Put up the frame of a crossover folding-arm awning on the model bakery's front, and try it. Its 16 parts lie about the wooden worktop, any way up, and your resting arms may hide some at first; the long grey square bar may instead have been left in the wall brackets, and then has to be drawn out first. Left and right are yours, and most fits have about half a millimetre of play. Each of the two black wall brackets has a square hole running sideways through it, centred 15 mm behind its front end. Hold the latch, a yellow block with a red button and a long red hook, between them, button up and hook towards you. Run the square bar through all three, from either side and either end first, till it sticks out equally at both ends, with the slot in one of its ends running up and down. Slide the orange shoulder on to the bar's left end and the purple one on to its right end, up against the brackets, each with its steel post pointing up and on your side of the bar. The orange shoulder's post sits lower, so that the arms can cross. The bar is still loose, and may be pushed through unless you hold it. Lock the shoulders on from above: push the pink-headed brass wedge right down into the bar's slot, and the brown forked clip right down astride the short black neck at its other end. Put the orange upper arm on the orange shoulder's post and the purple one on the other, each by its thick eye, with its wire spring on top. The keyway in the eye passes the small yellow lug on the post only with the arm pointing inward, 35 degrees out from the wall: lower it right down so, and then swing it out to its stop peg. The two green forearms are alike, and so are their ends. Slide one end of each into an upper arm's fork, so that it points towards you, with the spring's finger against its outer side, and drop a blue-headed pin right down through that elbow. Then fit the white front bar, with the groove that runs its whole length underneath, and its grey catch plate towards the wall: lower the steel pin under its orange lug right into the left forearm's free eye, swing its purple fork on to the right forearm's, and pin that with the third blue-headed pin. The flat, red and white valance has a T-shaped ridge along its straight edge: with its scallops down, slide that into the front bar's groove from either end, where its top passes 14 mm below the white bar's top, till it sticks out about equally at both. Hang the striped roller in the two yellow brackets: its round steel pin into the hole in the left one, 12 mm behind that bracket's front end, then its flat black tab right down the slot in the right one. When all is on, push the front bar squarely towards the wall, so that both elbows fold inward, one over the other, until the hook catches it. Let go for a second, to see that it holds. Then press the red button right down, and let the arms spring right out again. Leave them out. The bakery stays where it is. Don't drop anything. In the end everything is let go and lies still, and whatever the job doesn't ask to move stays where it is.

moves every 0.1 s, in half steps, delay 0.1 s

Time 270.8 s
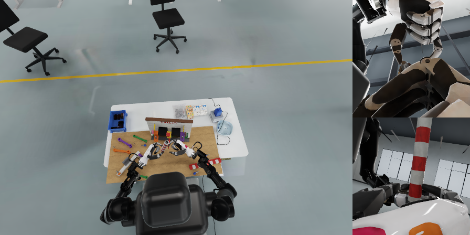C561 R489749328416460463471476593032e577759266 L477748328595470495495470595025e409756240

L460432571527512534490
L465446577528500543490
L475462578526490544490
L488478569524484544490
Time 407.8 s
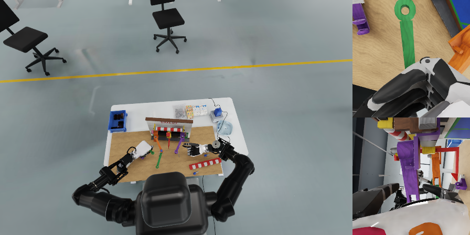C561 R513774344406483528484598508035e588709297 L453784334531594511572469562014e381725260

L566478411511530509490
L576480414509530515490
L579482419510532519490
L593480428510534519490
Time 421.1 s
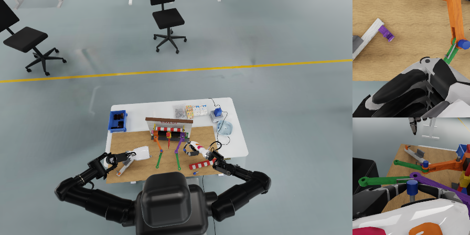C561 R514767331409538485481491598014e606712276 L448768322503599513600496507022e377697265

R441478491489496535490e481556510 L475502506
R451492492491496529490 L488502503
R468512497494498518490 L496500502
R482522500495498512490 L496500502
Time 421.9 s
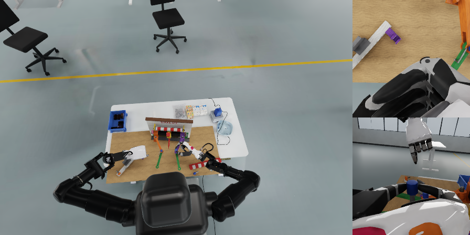C561 R499764330402507481480493598014e600726280 L442769323502599513600497508023e377696263

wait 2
R500504496
R500506496504500500490
R500506498
R500506500
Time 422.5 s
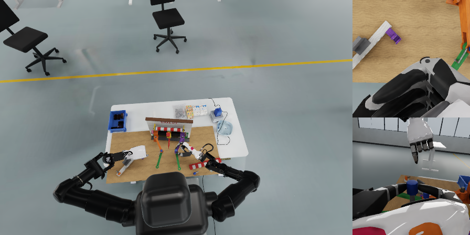C561 R499764329402507480480492598014e600727279 L442769324502599513600497508023e377696263

R500506500
R500508500
R500508502
R502508502
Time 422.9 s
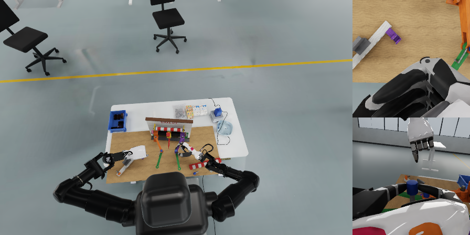C561 R499765329402507481480492598014e599728279 L442769324502599513600497508023e377696263

R500508500
R500508500
R500504500
hold
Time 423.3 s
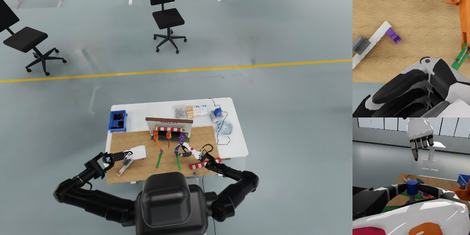C561 R499767329402507481480491598014e599729280 L442769324502599513600497508023e377696263

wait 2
R500504500
R500506500
R500508500
R500508500
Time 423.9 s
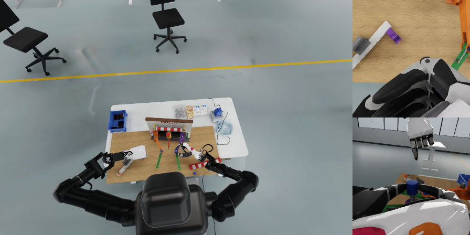C561 R499767329402507481480491598014e599729280 L442769324502599513600497508023e377696263

R500508500
R500506500
hold
hold
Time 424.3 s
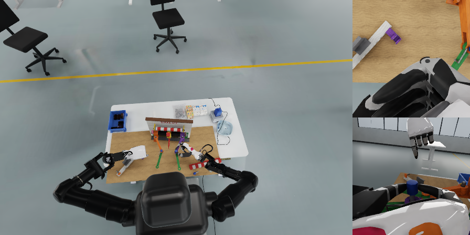C561 R499769330402507481480491598014e598730280 L442769324502599513600497508023e377696263

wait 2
R500506500
R500510500
R500510500
R500510500
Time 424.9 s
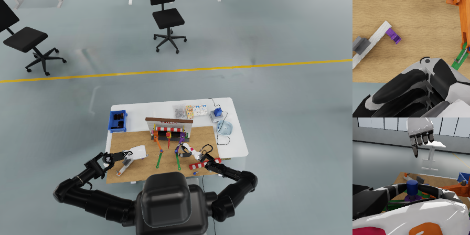C561 R499770330402507481480491598014e598730280 L442769324502599513600497508023e377696263

R500510500
R500512500
R500510500
R500510500
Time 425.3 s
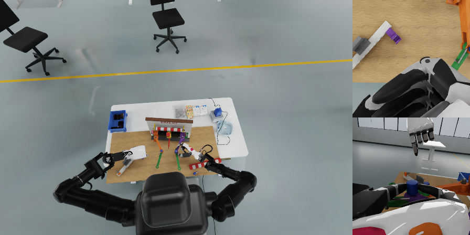C561 R499771330402507481480491598014e597731280 L442769324502599513600497508023e377696263

R500508500
R500504500
hold
hold
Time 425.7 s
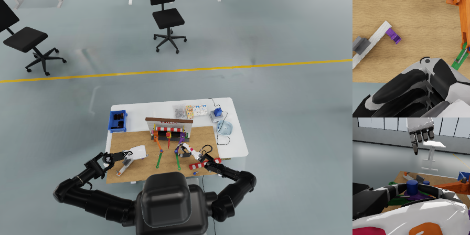C561 R499772330402507481480491598014e597732280 L442769324502599513600497508023e377696263

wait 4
R500500500 L492518503498492498506
L486534505498484498506
R500498500500500498514 L477564508494472495507
R500498500500500498508 L473582514493464493506
R500498500500500500512 L468598521488456495507
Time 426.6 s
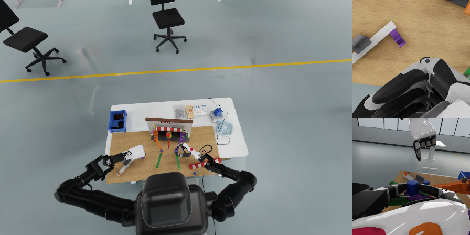C561 R499772330402508481480492598015e597732280 L437777326502599512597495524027e377700263

R500498500502500500509 L469604529488450495507
R500496500502500500510 L473600530488452497507
R500494502502500500508 L477592528486454499505
R506488505502500502506 L484578527490462501500
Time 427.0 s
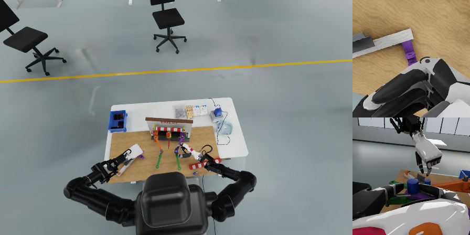C561 R499773330402508480480492598022e597731280 L429797333501600506582496557031e379711267

R512484505 L490570523492472501500
R524472506 L497556514494482499500
R532462507 L499546506496490500500
R535454509 L504526500
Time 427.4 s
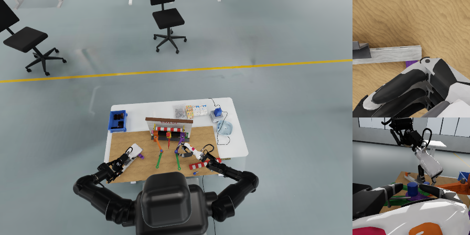C561 R502769330402507480480492598024e600728279 L425809338499600501569500572032e383719271

R535448509500498498500 L506508499
R526426502501492492505 L506500501
R516404495501486488505 L504500500
R487398485498474480506 L504500500
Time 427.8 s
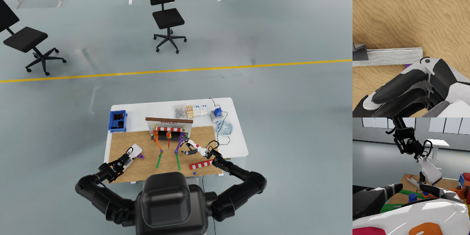C561 R508756330404510476475494597025e604718277 L425811338499600501568500573032e384721272

R462406477496466472505 L504500500
R442422473497462470505
R432442472495460467505
R418464473489462467505
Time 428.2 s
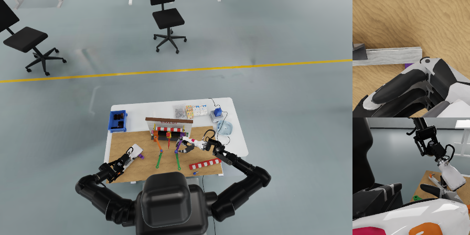C561 R501741325416527452453509588028e601706283 L426811338499600501569500573032e384721272

R410478474487466465500e410476592
R402510473481478468505
R396532475476490472505
R410562478471510483500
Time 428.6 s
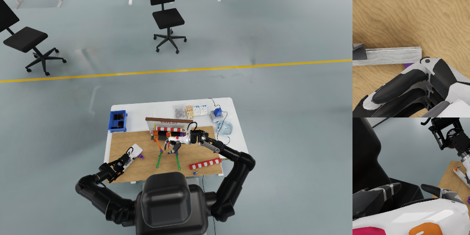C561 R484740320434536434443534575030e585703299 L426811338500600501569500573032e384721272

R419574485470526497500e439516531
R447580489469532505500e469526515
R460570497475532510500
R472558496479528512500
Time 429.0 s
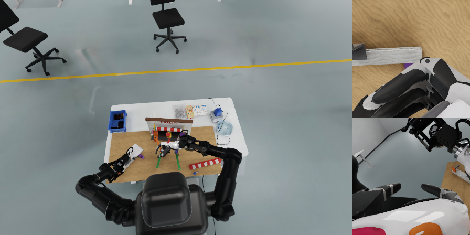C561 R469754319423524441458550576031e574707306 L426811338500600501569500573032e384721272

R479550492481524512500
R483538492485518511500
R483530490489514509500e492522499
R489514493495508506500e492504501
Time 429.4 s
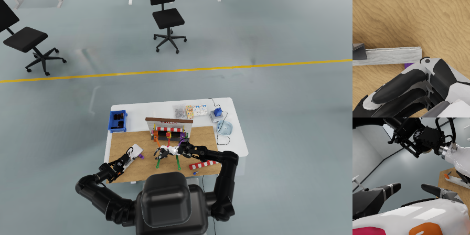C561 R465763318412510453466556576031e573716305 L426811338500600501569500573032e384721272

R496504496
hold
hold
hold
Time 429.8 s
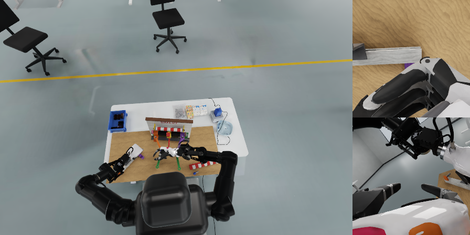C561 R464765318411509455467556576031e572717305 L426811338500600501569500573032e384721272

hold
L500512500
L502524500
L502526498
L502526496
L500524498
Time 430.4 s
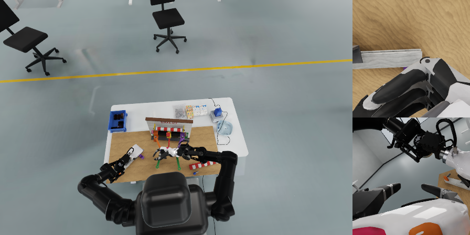C561 R464764318411509455467556576031e572717305 L426815338500600501568500573032e386724272

L502524496
L502516498
L502514498
L500516498
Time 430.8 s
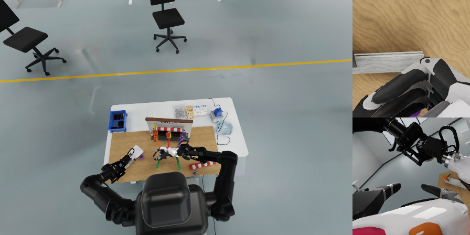C561 R464764318411509455467556576031e572717305 L426819338500600501568500573032e387727273

L500512498500500502496
L500504498
hold
hold
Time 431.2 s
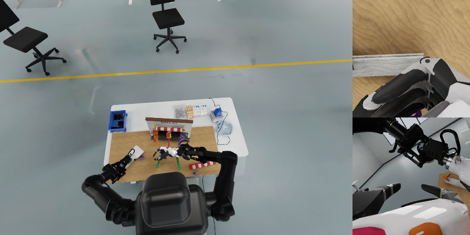C561 R464764318411509455467556576031e572717305 L426821338499600500568500573032e388728273

hold
hold
L500500500500500500493
L500500500500500500493
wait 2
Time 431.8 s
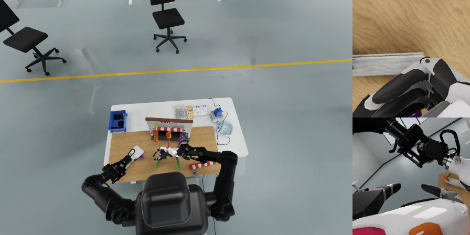C561 R464764318411509455467556576031e572717305 L426821338499600500568500573026e388728273

hold
hold
L500500500500500500476
L500500500500500500476
L500500500500500500482
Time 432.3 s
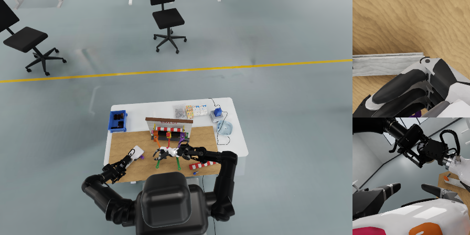C561 R464764318411509455467556576031e572717305 L426821338499600500568500573022e388728273

L500500500500500500482
L500500500500500500482
L500494500
L500490500
L498480502
L496472502
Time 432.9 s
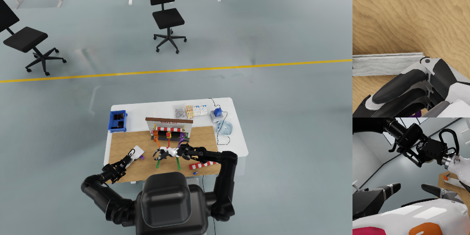C561 R464764318411509455467556576031e572717305 L426819337499600500569501573022e387727273

L496468504
L496468504
L498474504
L498486504
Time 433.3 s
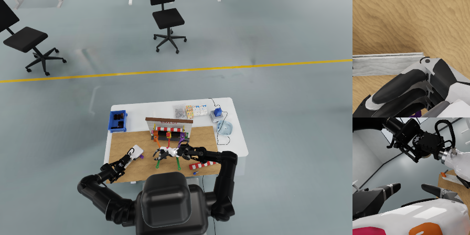C561 R464764318411509455467556576031e572717305 L426814337499600500569501573022e385723272

L498494504
L498496504
L498498502
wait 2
R506484495498502500500 L508480501502502498490
R515466489494506499500 L518462502503504494490
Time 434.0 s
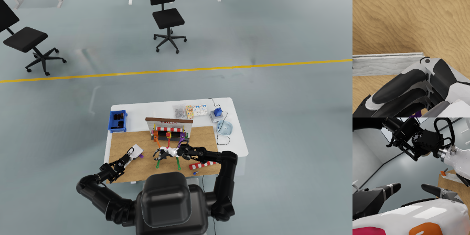C561 R464764317411508455467556576031e573716305 L426812338499600500569500573022e384722272

R542454482492510499500 L534440503505506490490
R567450474492512499500 L544428502507508489490
R583450473498504500500 L558416501509512485490
R589450474504498500500 L564410502512512483490
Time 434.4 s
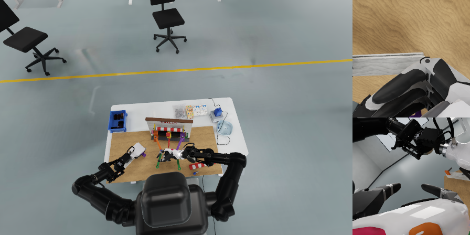C561 R471756313409506460472561574031e581712302 L433802338506600503571494570022e382718271

R582466479508496499500 L568406500512514481490
R572482478508494499500 L570406500510514481490
R556498481506494499500 L570406502510514481490
R544508484504496498500e527480466 L572408500512514481490
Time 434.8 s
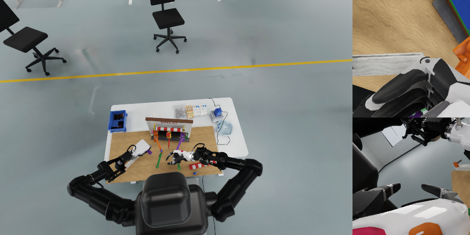C561 R488749307411508456468557576031e596704291 L449781338522597510576477561022e380712269

R523506490e514484483 L572410498512514481490e500498500
R508500499 L574408498512514481490e502502504
L575418492508514481490
L579414495508514481490
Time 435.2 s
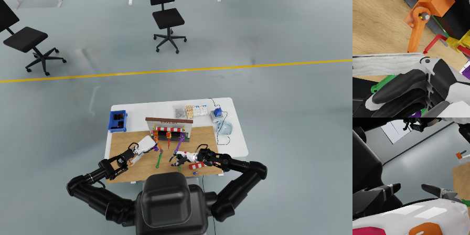C561 R492750305411509455467556576031e599702287 L463762338536592515577462551022e380711270

L579408497510516481490
L581408497512516479490
L577414497512514481490
L575418496510514481490
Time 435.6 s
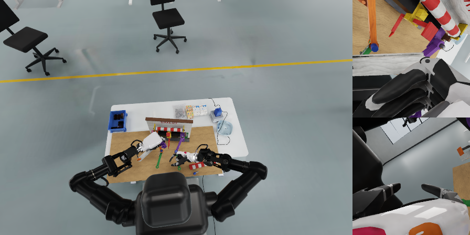C561 R492749305411509455467556576031e599701287 L478744338550585517575448540022e383711275

L564430498509512485490
L554442497507510487490
L540456499505508490490e518516522
L532466501505506492490e517514518
